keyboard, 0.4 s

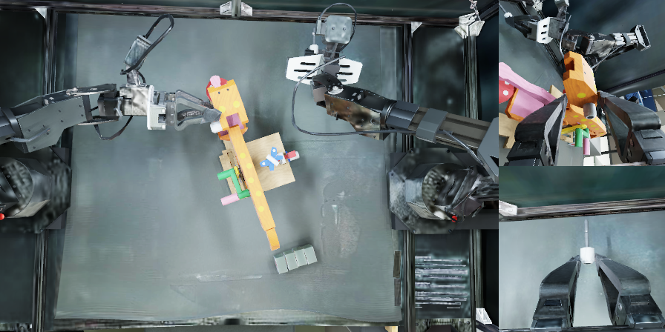R 192 765 297, 0 72 69, 100 3 -4, 16. L -26 613 129, 99 14 3, 14 -90 -41, 39. Camera 846, 6 100 5, 100 -6 0

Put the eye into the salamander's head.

R> a5 r8 s12 i1 q17 x16 L> x39
